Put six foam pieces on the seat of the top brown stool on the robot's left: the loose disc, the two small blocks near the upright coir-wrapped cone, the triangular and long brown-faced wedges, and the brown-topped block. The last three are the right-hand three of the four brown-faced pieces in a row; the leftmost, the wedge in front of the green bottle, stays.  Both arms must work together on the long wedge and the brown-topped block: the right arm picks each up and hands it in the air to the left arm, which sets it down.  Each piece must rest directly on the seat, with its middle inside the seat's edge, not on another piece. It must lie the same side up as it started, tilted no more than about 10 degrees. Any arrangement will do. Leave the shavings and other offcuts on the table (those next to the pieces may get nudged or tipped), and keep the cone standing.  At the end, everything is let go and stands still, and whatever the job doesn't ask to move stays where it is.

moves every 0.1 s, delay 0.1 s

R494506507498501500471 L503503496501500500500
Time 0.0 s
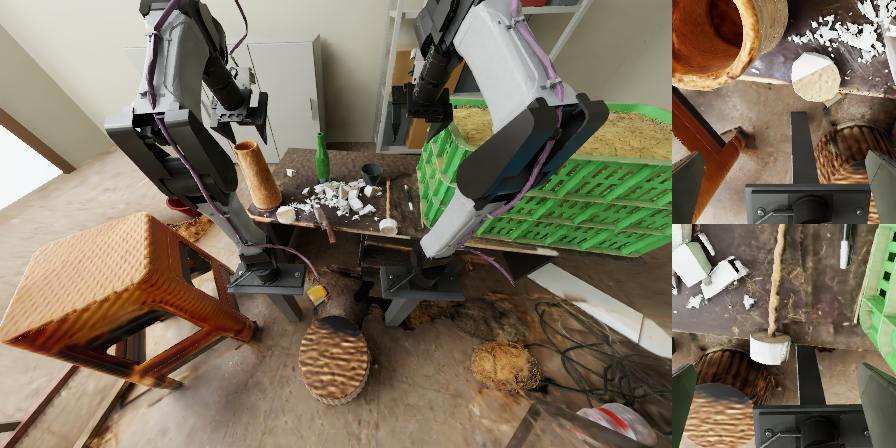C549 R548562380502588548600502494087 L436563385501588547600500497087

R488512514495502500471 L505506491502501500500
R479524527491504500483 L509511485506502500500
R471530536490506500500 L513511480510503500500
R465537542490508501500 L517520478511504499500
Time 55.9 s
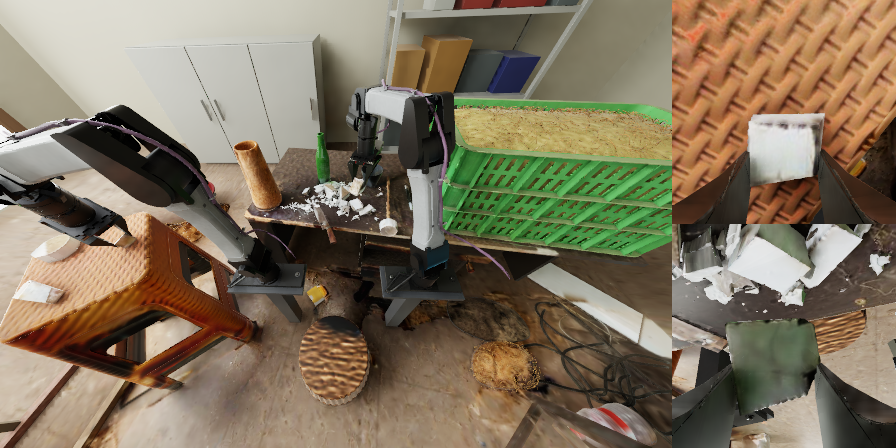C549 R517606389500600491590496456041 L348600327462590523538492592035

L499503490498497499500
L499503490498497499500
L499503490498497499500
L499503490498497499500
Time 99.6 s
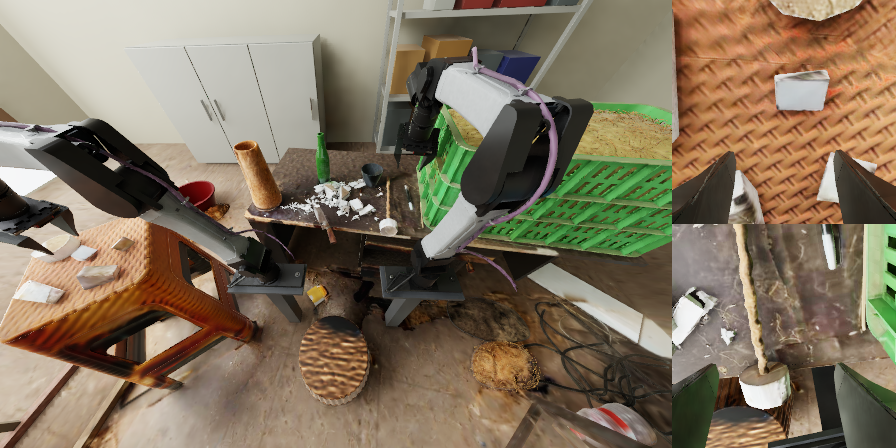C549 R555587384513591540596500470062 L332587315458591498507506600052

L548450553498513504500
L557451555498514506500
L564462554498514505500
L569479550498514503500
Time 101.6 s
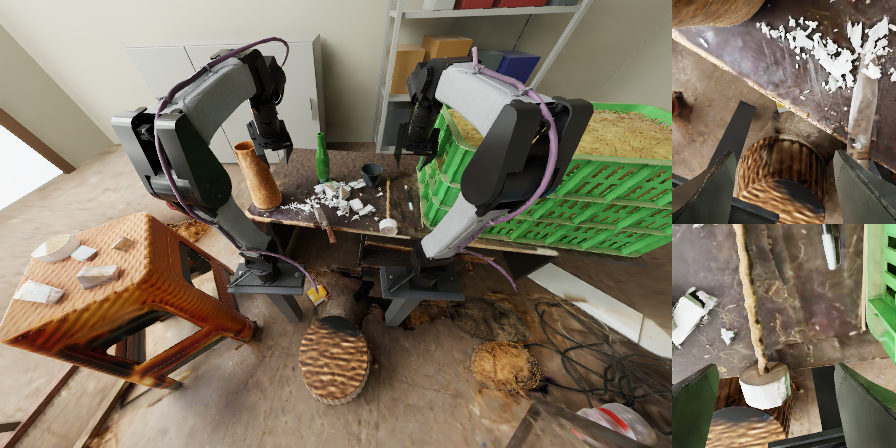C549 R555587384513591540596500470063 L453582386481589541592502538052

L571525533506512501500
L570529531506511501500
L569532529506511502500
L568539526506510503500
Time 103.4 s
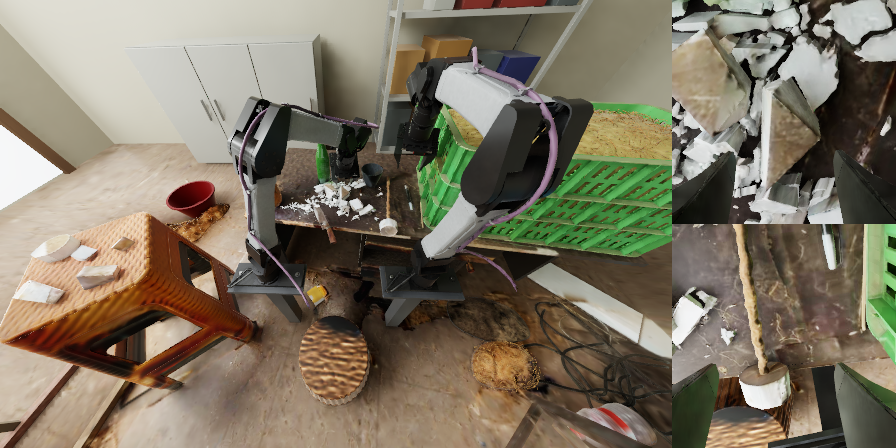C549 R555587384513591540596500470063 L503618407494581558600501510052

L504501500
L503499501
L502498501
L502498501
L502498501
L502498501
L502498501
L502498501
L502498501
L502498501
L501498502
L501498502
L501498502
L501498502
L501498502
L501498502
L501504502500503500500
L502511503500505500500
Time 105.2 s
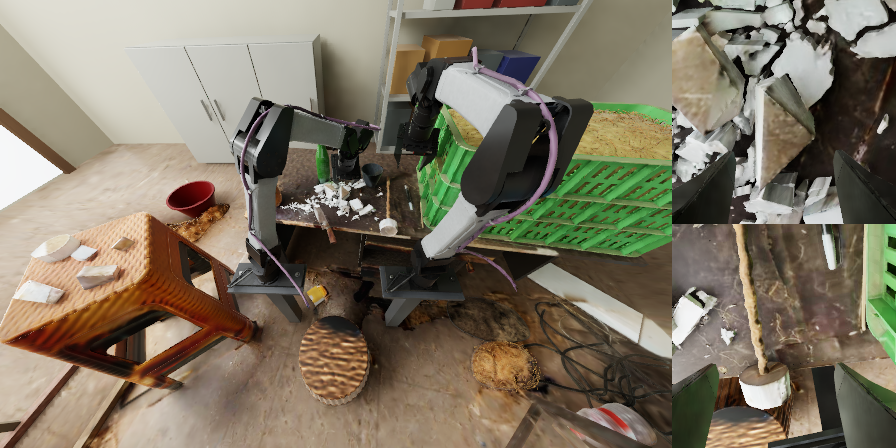C549 R555587384513591540596500470063 L504619407494581558600501509052

L500519500499506500500
L496527495497506502500
L495526492496505503500
L495523493496504502500
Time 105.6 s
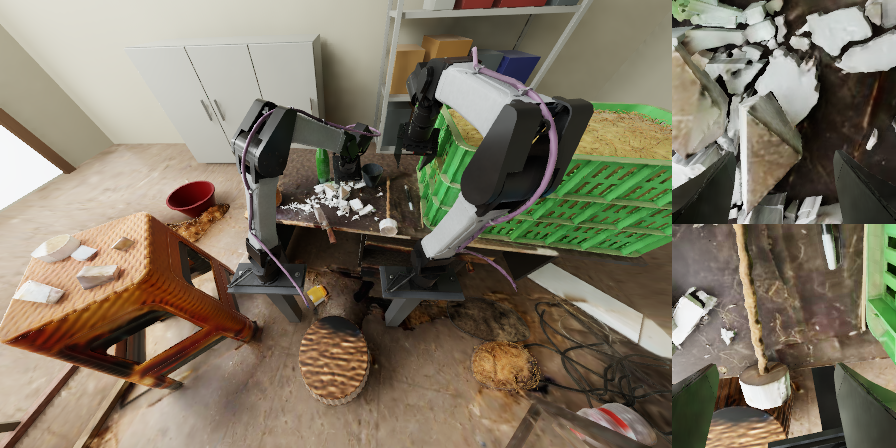C549 R555587384513591540596500470063 L506622409497579561600499506052

L496519494496503501500
L497518494496503501500
L497518493496503501500
L497515493496503501500
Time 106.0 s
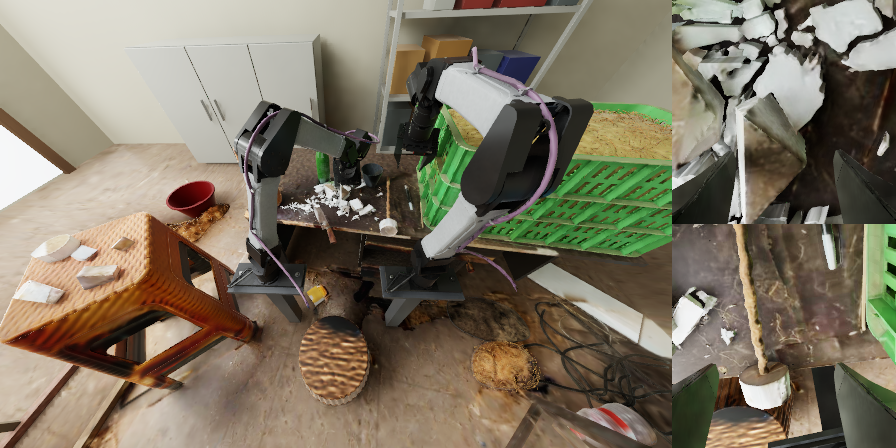C549 R555587384513591540596500470063 L506626408497579561600500505052

L497514493496503501500
L497514494497502501500
L497516494497502501500
L496514494496502501500
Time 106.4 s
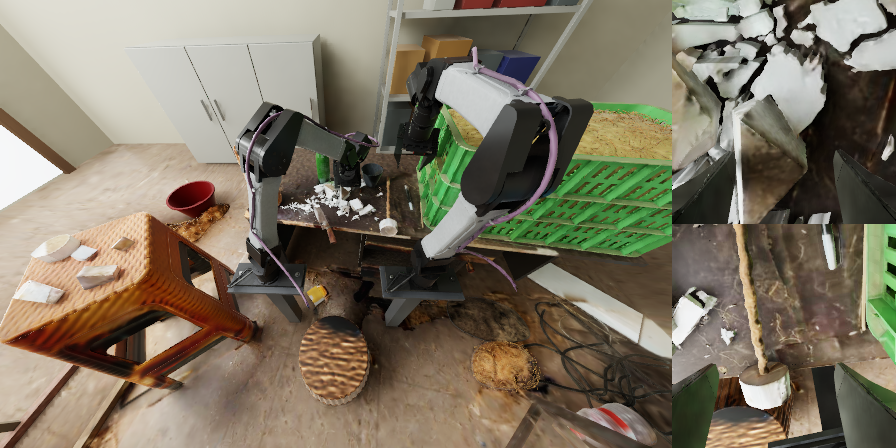C549 R555587384513591540596500470063 L506628408497579561600500505052

L495511494496502501500
L496508494497502501500
L497507494497502501500
L497507494497502500500
L496507495497502500500
L496507494497502501500
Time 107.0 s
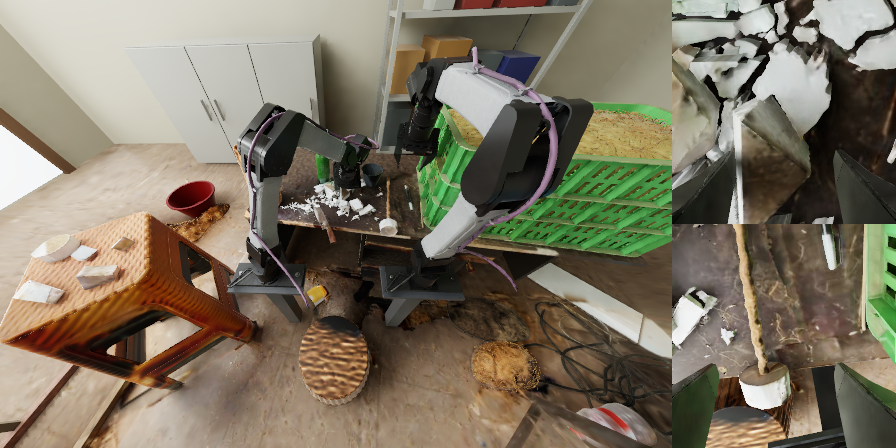C549 R555587384513591540596500470063 L505630408497579561600500505052

L497507494497502501500
L497506495497502500500
L496506495497502500500
L497507494497502501500
L497506494497502501500
L497506494497502500500
L496506495497502500500
L496506495497502501500
L497506494497502500500
L497506495497502500500
L497506495497502501500
L497506495497502500500
L497506495497502500500
L498506495497502500500
L497506494497502500500
L497506494497502500500
L497506494497502500500
L498506495497502500500
L497508493497502500500
L496508492497502500500
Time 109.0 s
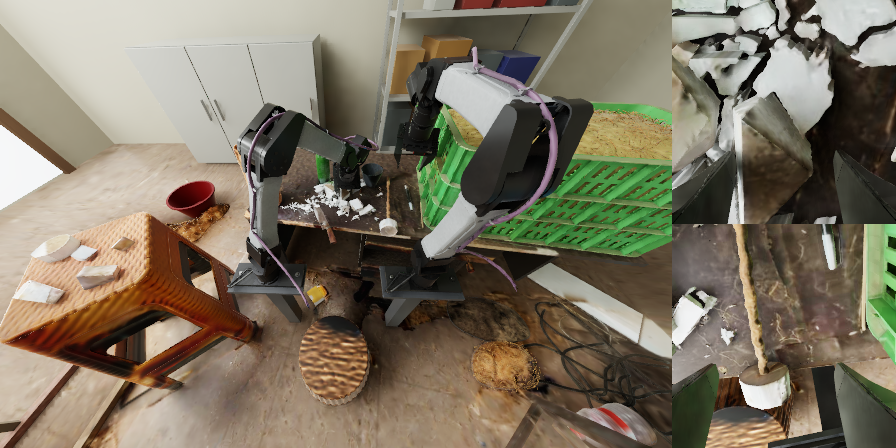C549 R555587384513591540596500470063 L505630408497580560600500504052

L496508492498502501500
L497505494
L497504495
L497501497
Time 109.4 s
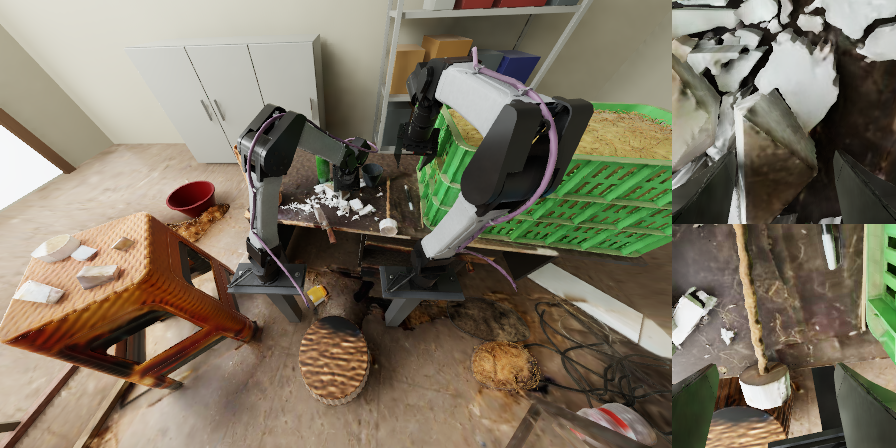C549 R555587384513591540596500470063 L505632407497580560600500504052

L498499499
L498498499498501500495
L499498499498501500495
L500498499498501500492
L500498499498501499492
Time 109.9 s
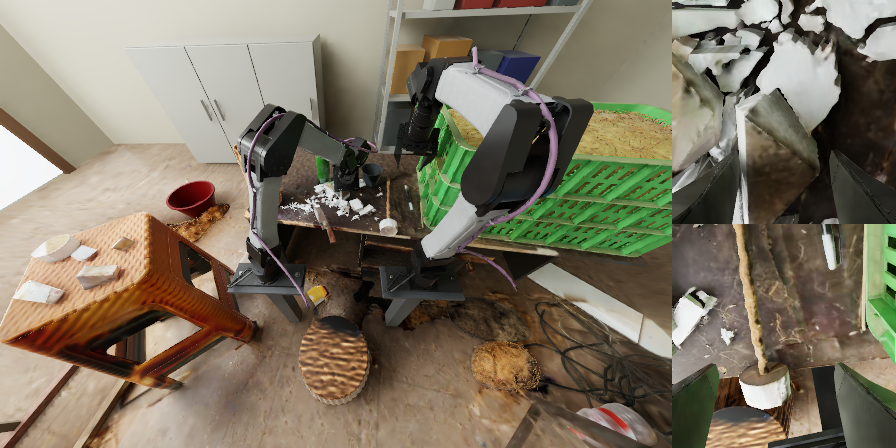C549 R555587384513591540596500470063 L505632407497580560600501503048

L501498499498501499492
L501497500499501499492
L501497501499501499492
L501497500499501499492
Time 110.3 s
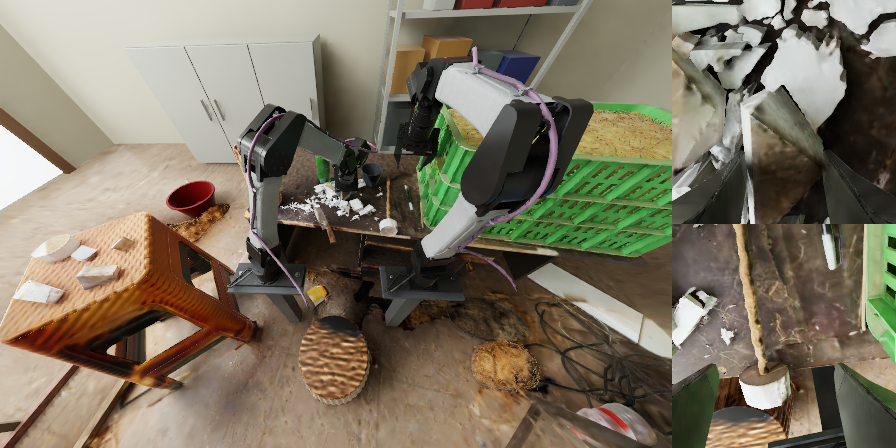C549 R555587384513591540596500470063 L504632407497580559600502503040

L501497500499501499492
L501497500499501499495
L501498500499501499506
L501497500
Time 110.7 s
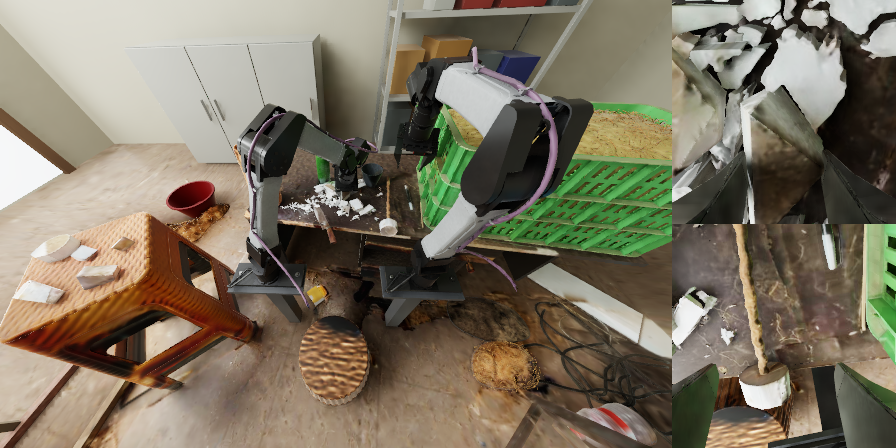C549 R555587384513591540596500470063 L504632407497580559600502503038

L501497500
L501497501
L501497501
L501497501
L501497501
L501497501
L501497501
L501497501
L501498501
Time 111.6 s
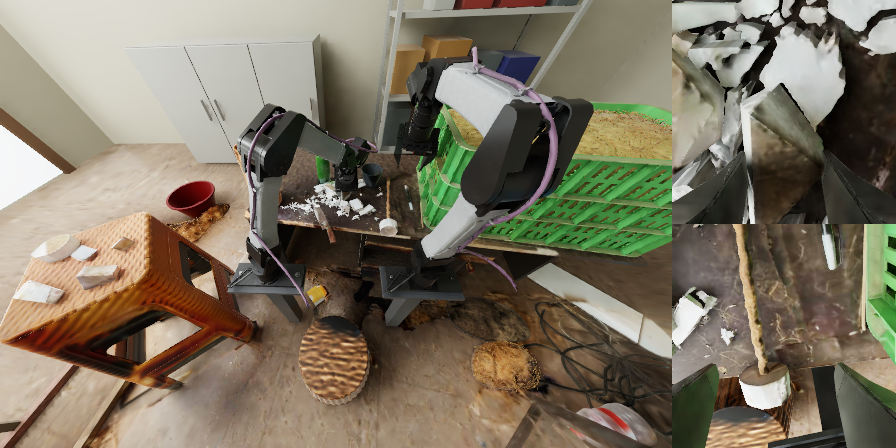C549 R555587384513591540596500470063 L504632406497581559600502502038

L501498502
L501498502
L501498502
L501498502
L500498502
L500498502
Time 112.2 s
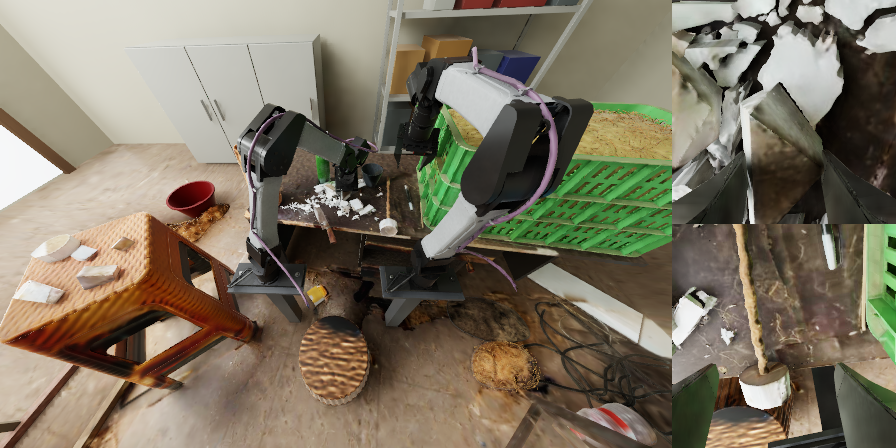C549 R555587384513591540596500470063 L505632406498581558600501502038

L499498502
L499498502
L499498502
L499498502
L499498502
L499498502
L499498501
L500498501
L500498501
L503487505502499499500
L507476509503499498500
L507468509504499497500
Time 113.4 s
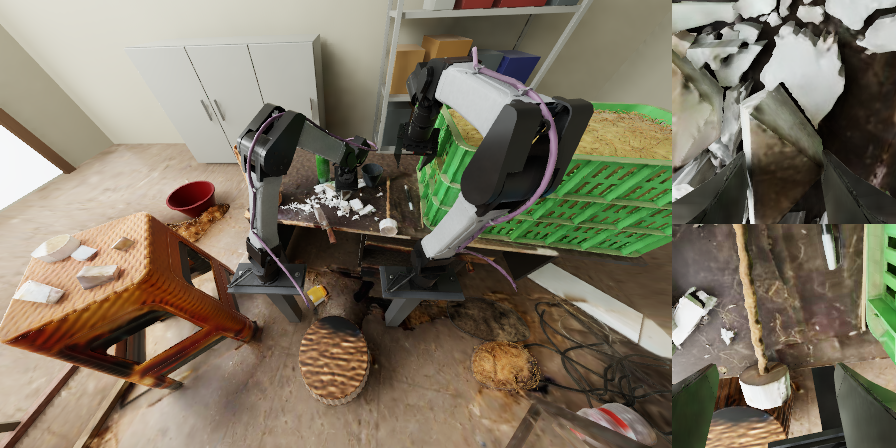C549 R555587384513591540596500470063 L505630407498582558600501502038

L504466506504500498500
L495456499502498498500
L490441497502497497500
L476429490502492495500
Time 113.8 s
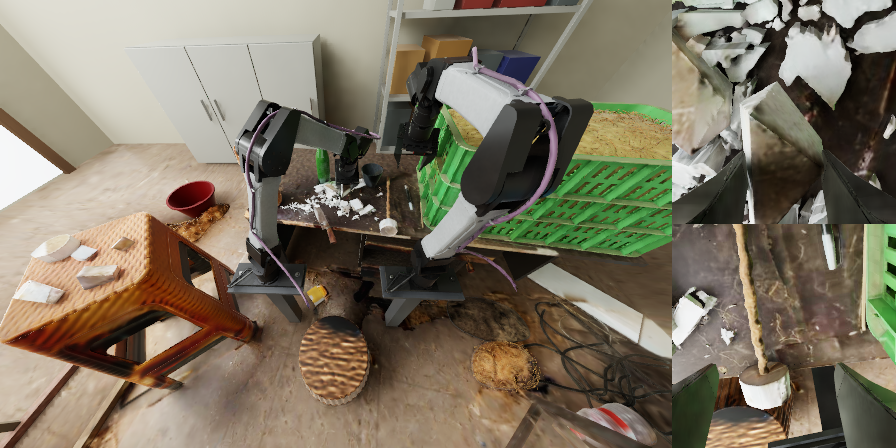C549 R555587384513591540596500470063 L504623406496583556600503502038

L463427483501488493500
L449436475499484493500
L444445472498483494500
L440457469497481495500
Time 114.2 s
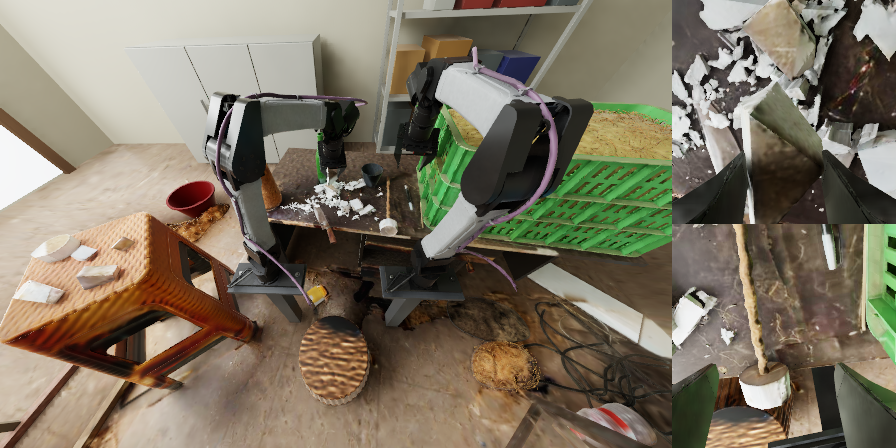C549 R555587384513591540596500470063 L489602399490586551599503514038

L438464468497480495500
L436470466497479495500
L434475463497478495500
L433482461496477496500
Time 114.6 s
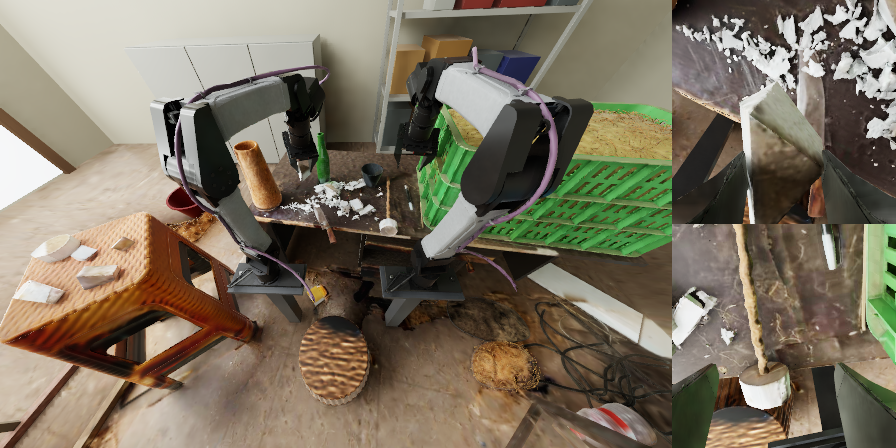C549 R555587384513591540596500470063 L465590388482589542593502536038

L432489459495476497500
L431494461494474499500
L430496463494474501500
L427495468495475503500
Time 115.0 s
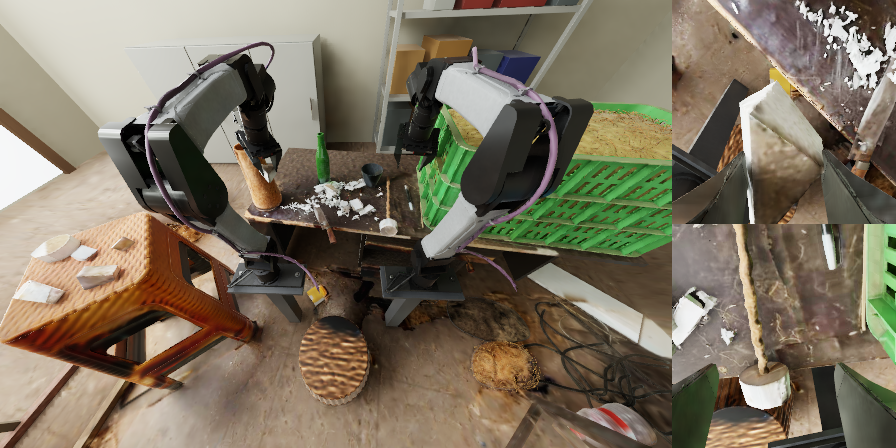C549 R555587384513591540596500470063 L440583375473591531577502564038

L425492473496476504500
L424489476497477505500
L423486479499478506500
L422489480498480506500
